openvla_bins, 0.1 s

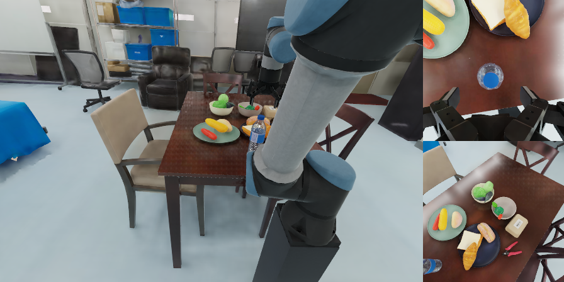R 211 -146 786, -2 78 63, 99 11 -10, 85. Camera 502, 5 -87 -49

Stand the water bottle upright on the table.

128 121 123 128 128 128 255
